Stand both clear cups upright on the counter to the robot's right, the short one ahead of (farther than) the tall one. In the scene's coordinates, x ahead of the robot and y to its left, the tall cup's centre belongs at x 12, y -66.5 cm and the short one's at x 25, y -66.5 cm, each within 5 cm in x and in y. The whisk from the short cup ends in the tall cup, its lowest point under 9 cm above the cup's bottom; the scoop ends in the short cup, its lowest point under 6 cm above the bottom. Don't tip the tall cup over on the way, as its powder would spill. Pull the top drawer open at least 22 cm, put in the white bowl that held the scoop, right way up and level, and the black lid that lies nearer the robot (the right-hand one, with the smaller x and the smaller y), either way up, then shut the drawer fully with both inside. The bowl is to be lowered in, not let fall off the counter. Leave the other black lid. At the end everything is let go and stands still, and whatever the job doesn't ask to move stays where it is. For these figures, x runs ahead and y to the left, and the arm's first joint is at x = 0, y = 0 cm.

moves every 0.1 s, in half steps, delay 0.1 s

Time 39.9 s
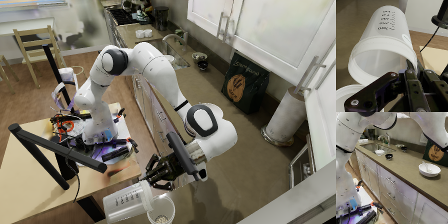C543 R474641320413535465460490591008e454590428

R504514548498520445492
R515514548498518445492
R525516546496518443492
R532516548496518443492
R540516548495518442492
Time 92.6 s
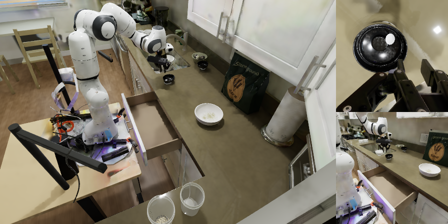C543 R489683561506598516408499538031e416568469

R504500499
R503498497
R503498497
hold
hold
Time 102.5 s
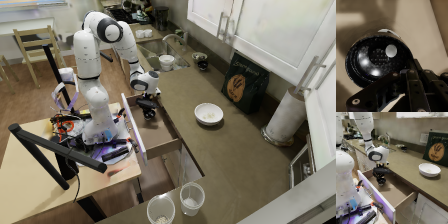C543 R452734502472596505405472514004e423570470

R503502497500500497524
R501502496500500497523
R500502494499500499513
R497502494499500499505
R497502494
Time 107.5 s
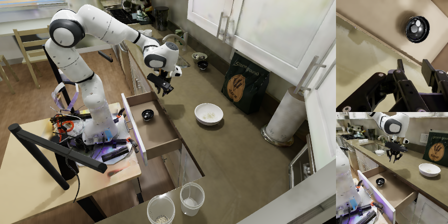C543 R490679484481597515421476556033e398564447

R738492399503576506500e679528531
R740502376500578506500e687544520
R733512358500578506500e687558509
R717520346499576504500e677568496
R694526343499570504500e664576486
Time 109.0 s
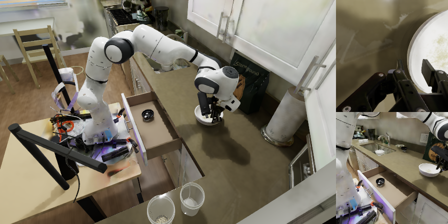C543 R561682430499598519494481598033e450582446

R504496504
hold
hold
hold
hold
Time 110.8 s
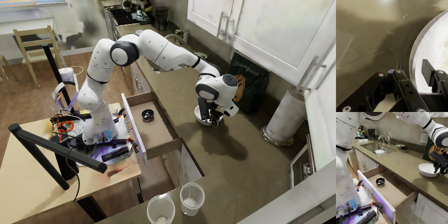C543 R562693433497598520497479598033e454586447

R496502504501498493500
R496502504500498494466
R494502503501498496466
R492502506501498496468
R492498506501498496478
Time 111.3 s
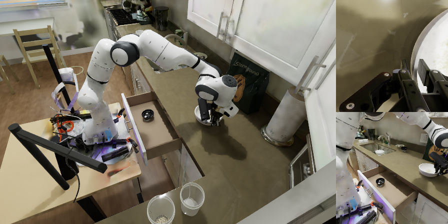C543 R562694433498598520497480598017e454586447

R493496504501498499487
R493496502501498499492
R497496500500500500492
R499496499500500500492
R500496497
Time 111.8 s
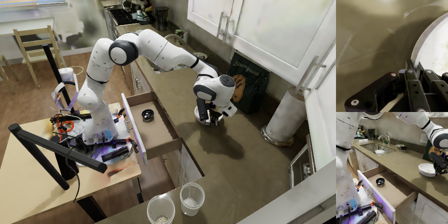C543 R561694434499598521496479598008e453585447

R501496499
R501496499
R501496499
R501478499
R501460499
R501444499
R500432497
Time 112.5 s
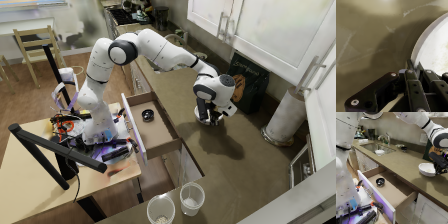C543 R561693434500598521495479598008e453585447

R497446497
R499462496
R501480496
R501492496
R501496496
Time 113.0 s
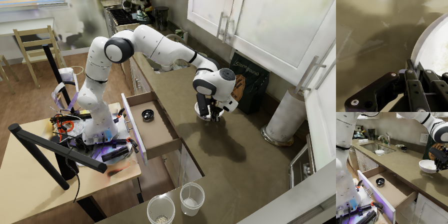C543 R561686434501598522494479598008e450582447

R503496497
R504494496
R507494496
R508498497
R507502496
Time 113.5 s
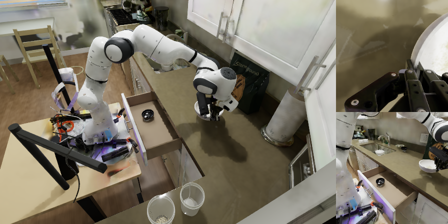C543 R561684434499598521495479598008e450582447

R506506497
R504506499
R501504501
hold
hold
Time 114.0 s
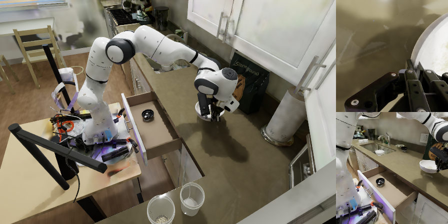C543 R562685433499598521496479598008e451583447

R499498501
R499498501
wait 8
R480498503501498499492
R462500505501496499492
R431500508501492499492
R407500510501488499492
R397500509500484497492
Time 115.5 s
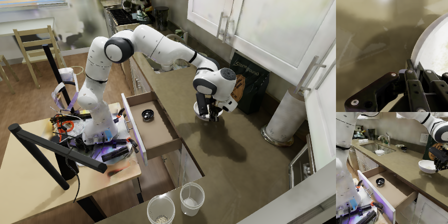C543 R558686434497598521496479598008e448581447

R388498509499484496492
R386500509500482494492
R381500510500482494492
R405500508500484494492
R405500508500484494492
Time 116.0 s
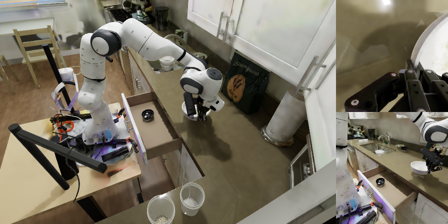C543 R541686435495598521489478597008e437574447

R405500508498484493492
R397502509498482493492
R415500507498486493492
R411498508500484492492
R408498508500484492492
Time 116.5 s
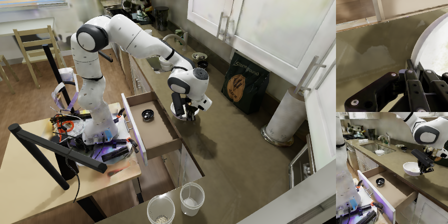C543 R526687436493598521484478596008e425568446

R398500510500482492492
R417500508500484492492
R414498508500484492492
R411498508500484492492
R400498509498482493492
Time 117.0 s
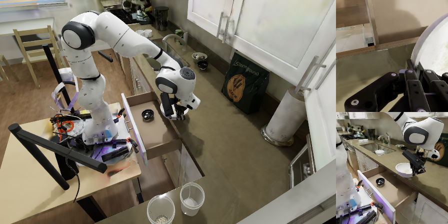C543 R510687438492597521477478595008e412565445

R419498505500484492492
R417496505500484492492
R414496505500484492492
R404498504500482492492
R425498502500486492492
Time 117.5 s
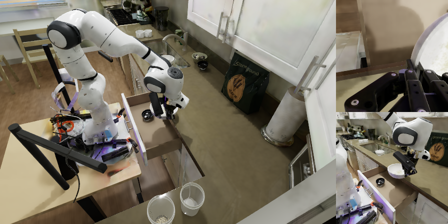C543 R495687440490597520471477593008e399563444

R424498501498486490492
R421498501498486490492
R431508500498486490492
R445516499500488492492
R467544499500490492492
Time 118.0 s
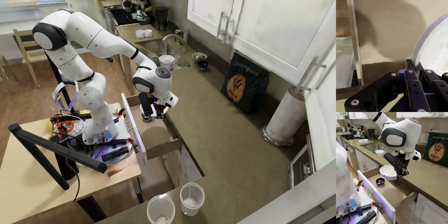C543 R483688441489597520467477592008e388564444

R484570496500492492492
R496570493498494493492
R501584496500494494492
R507590498501494496492
R513602501501494496492
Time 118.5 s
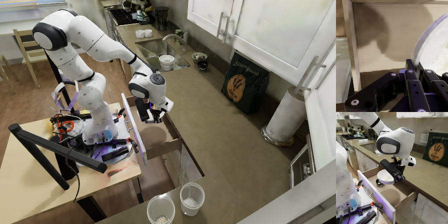C543 R479698441491598519465479591008e390564444

R511582500
R510586498
R511590497
R511598497
R508582494
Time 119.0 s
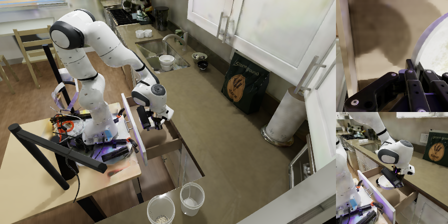C543 R480713442492598520465478591008e406564445

R507586490497494500492
R511590489497494497492
R515588490497494497492
R514584491497494497492
R513578493496494499492
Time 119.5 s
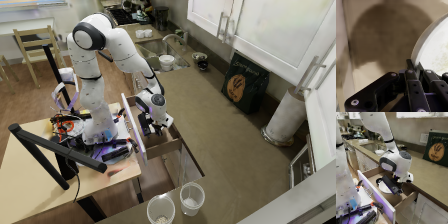C543 R480727442492597521465477591008e423567448

R510564493496494499492
R508552491497494497492
R507534490497494497492
R505522489499494496492
R504512487
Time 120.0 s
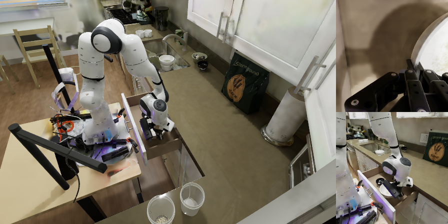C543 R481737443491598520464478591008e436573451

R503506489
R503504489499496496522
R501504490499496496522
R500504492499498499521
R497504494499498499513
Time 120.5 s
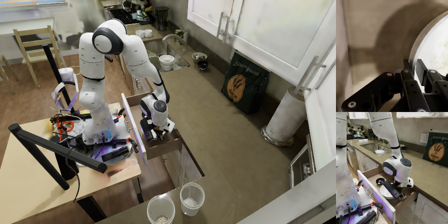C543 R482737442492598520463478590021e437573451

R496504496
R496504499
R494504500
R493504499
R493504499
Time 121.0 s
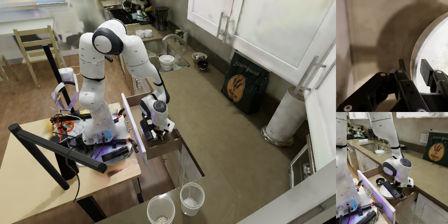C543 R482737441493598520462479590029e437573451

R494504500
R496502499
hold
R500484497
R501468496
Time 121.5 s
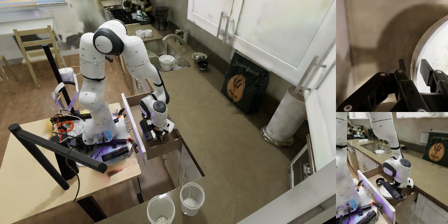C543 R481738441492598519462479590029e436573450

R504434493
R503400491
R499374501
R493358510506504500500
R486374517506506500500
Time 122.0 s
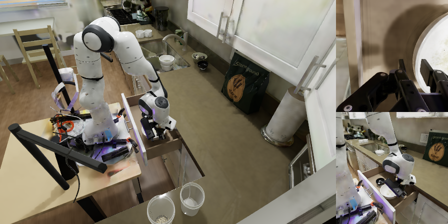C543 R484728438492598517460481590029e428569448

R483394517506506500500
R480432514504506501500
R479460507
R480480500500504506500
R482490499500504506500
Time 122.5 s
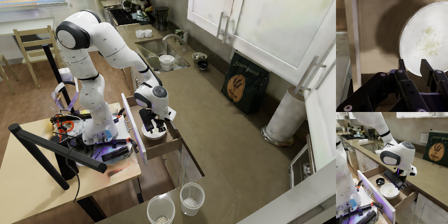C543 R484713440494598520460480590029e409564445

R484492496499504507500
R486492497500504506500
R490490499
R496490499
R499492501
